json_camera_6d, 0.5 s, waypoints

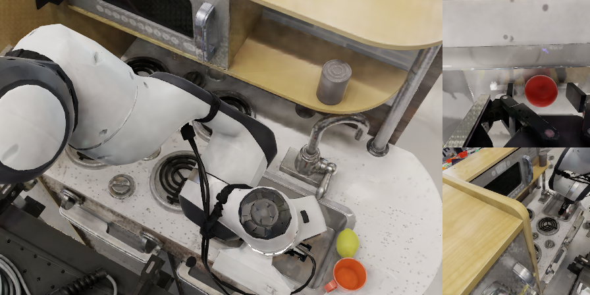R 103 183 1000, 12 29 95, -87 -43 24, 74. Camera 906, 0 -49 -87
{"arm": {"position": [0.103, 0.183, 1.000], "rotation": [-0.478, 0.856, -0.200, -0.870, -0.429, 0.242], "gripper": 0.074}}

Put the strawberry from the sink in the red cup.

{"arm": {"position": [0.101, 0.182, 0.997], "rotation": [-0.478, 0.856, -0.200, -0.870, -0.430, 0.241], "gripper": 0.074}}
